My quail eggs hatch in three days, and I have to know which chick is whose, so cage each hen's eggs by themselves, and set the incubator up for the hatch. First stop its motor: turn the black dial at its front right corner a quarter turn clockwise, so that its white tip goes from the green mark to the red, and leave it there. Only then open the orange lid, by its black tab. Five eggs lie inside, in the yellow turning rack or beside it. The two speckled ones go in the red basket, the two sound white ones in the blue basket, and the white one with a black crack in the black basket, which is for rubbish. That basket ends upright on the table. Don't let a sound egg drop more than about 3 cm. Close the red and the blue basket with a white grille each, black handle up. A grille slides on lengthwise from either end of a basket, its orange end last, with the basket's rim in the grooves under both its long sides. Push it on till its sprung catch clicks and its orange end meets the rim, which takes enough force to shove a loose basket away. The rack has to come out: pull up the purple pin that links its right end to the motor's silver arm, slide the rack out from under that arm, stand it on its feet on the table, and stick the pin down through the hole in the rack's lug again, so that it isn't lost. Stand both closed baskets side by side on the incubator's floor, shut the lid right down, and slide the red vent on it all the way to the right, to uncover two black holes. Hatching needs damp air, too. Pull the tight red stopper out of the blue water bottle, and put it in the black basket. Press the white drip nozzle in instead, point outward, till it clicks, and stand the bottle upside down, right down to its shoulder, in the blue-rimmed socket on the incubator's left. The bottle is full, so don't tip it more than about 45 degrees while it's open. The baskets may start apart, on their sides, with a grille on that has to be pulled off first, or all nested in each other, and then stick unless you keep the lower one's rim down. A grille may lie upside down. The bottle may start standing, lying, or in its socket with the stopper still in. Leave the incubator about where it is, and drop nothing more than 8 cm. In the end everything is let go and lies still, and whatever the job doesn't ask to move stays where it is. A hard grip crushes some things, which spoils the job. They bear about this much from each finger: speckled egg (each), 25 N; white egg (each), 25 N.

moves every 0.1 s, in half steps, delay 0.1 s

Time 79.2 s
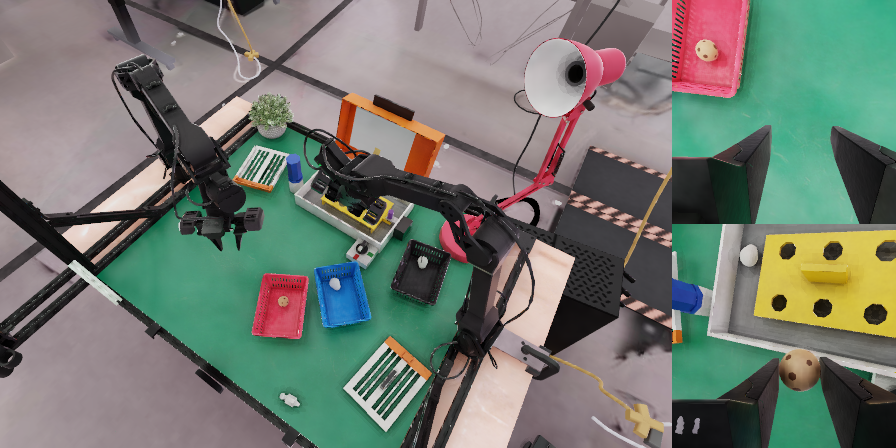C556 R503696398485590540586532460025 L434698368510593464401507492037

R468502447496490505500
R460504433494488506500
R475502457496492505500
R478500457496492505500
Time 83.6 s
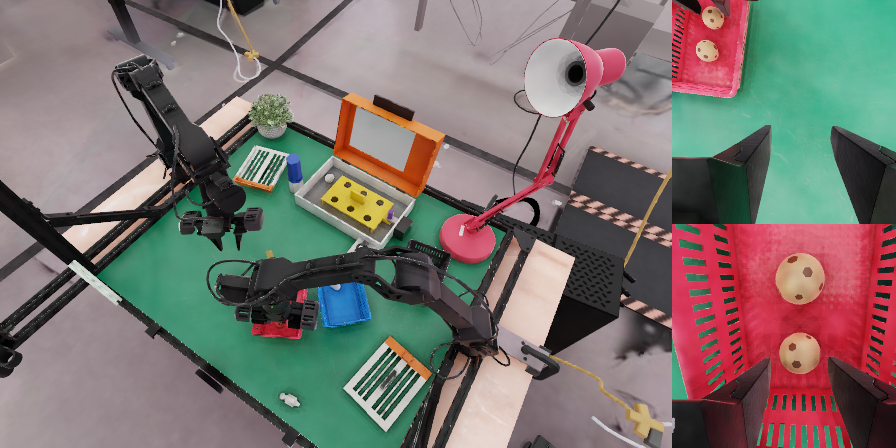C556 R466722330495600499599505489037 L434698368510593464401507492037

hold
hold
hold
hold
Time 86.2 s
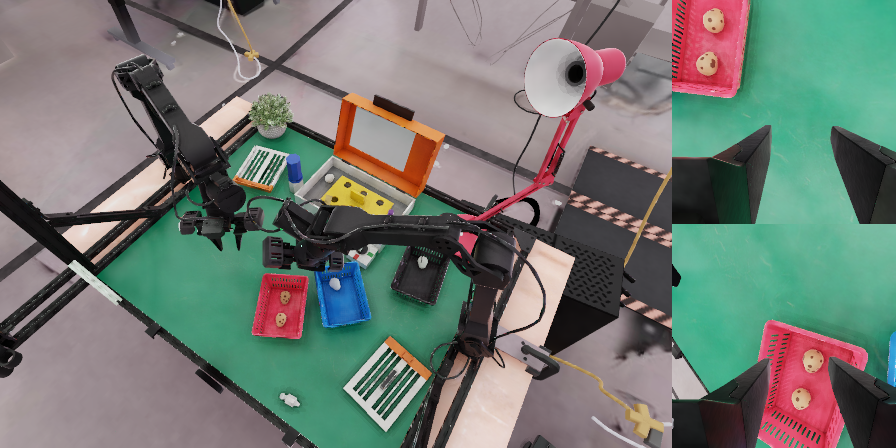C556 R473698357455589510589543518037 L434698368510593464401507492037

R514504548513490501500
R514502548513490501500
R518504558514486500500
R523506573519484500500
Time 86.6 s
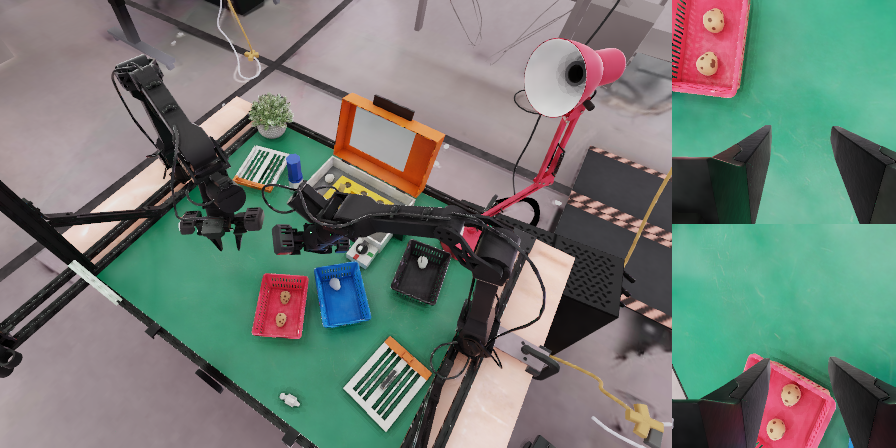C556 R477699369452587514586542529037 L434698368510593464401507492037

R516506547513490501500
R515504545514490500500
R516504559519488500500
R521504574521486499500
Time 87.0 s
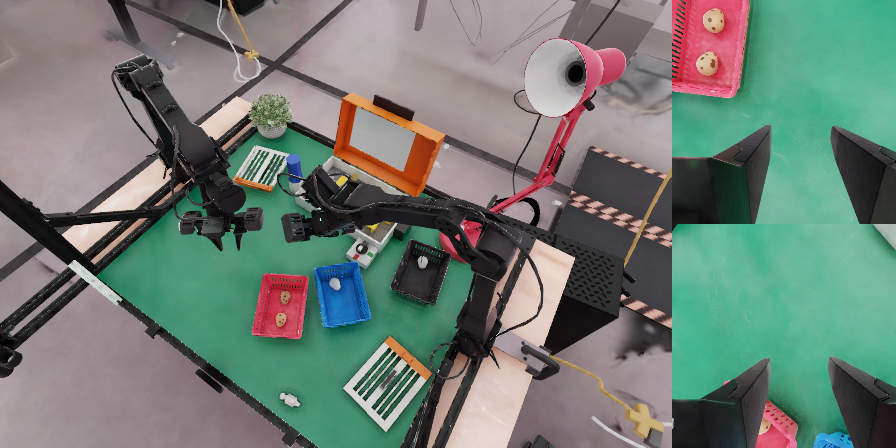C556 R480699380450584519582539541037 L434698368510593464401507492037

R514504548513490499500
R515502545513490499500
R516502559519488500500
R523504573522488498500
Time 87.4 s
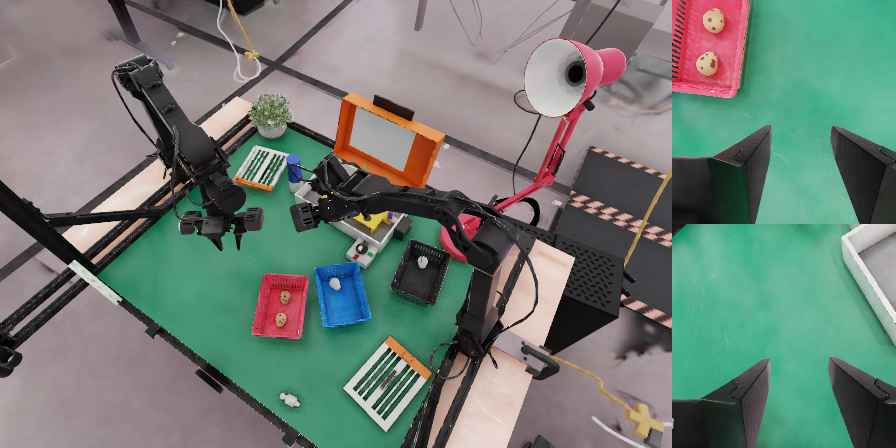C556 R483700391448582524578534552037 L434698368510593464401507492037

R513502546515492498500
R511502543515490498505
R518504558519490497505
R523504573524488497500
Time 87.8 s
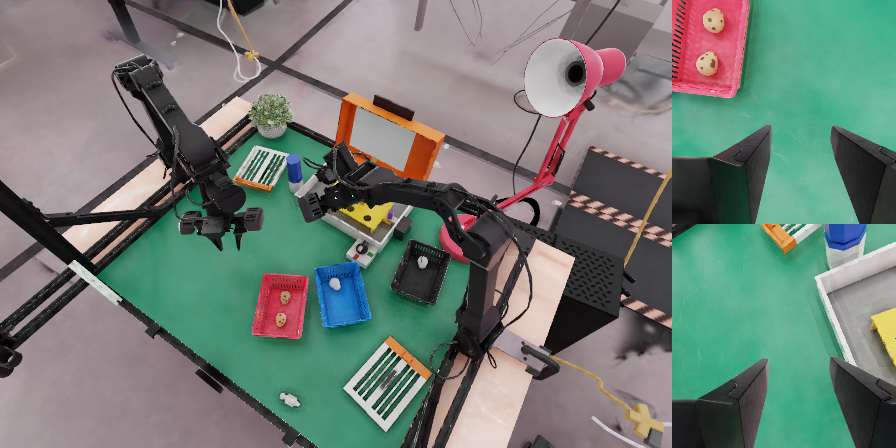C556 R485701401447580529575528560039 L434698368510593464401507492037

R521504574526488496500
R519504571525488494500
R520502568525488494500
R520506568522488493500
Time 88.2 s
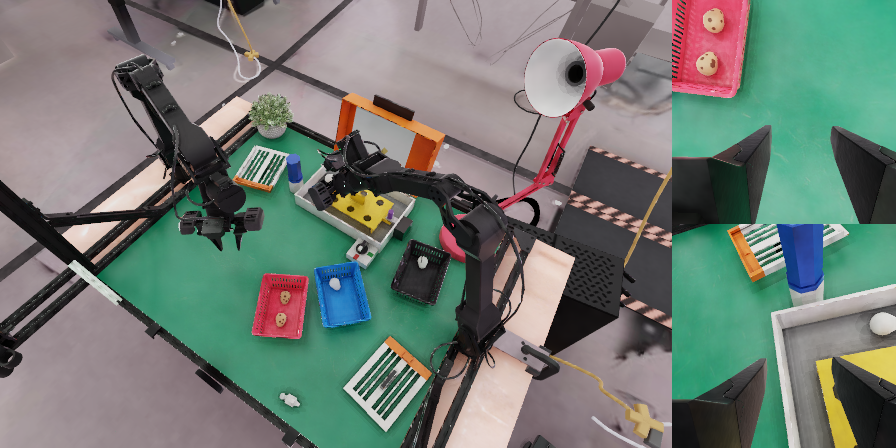C556 R490702417446575539569513571041 L434698368510593464401507492037

R521512570519488493500
R522512571518488491500
R513508544512492492500
R509520532502494489500
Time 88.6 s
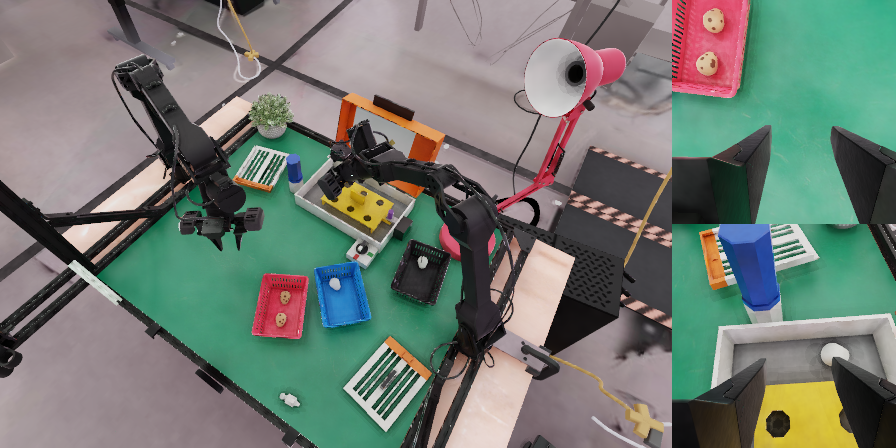C556 R494704431446572544563501577041 L434698368510593464401507492037

R507530533493494485500
R511532536492494484500
R510524527494496487500
R504514514498496494500
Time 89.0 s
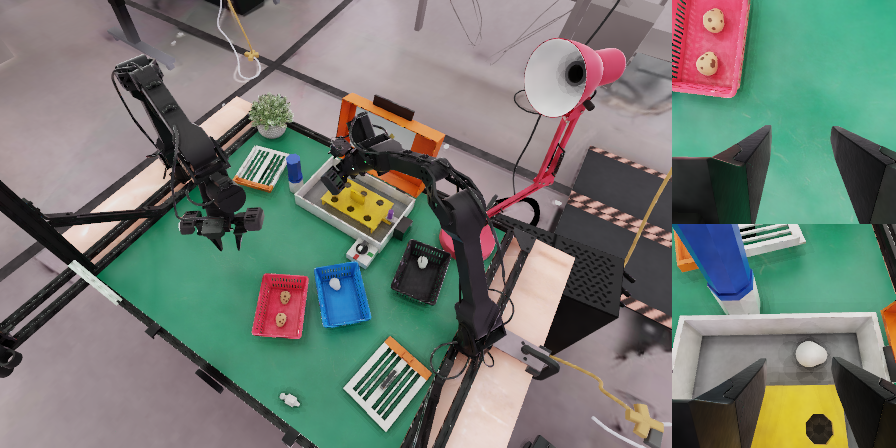C556 R496709437451578539560498580041 L434698368510593464401507492037

R504514510494498494500
R503518508490498492500
R503518508490498492500
R503516505493498493500
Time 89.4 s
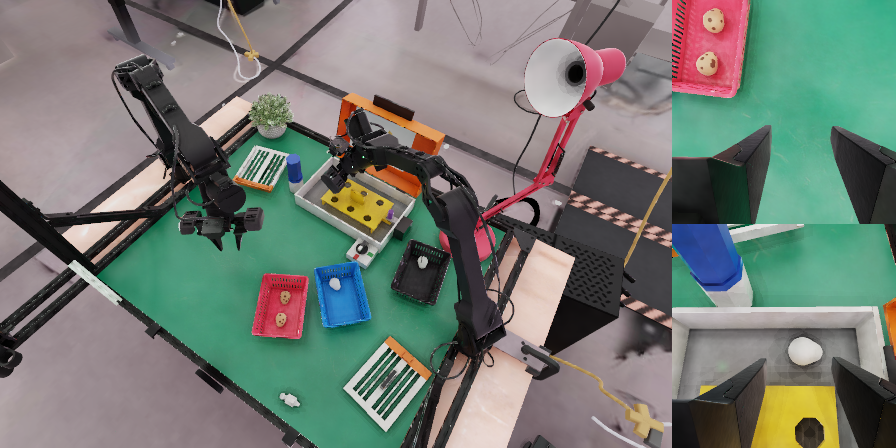C556 R496712439454582535559498581041 L434698368510593464401507492037

R502512503494500494500
R500510504495500496500
R500510504495500496500
R502510503497500495500
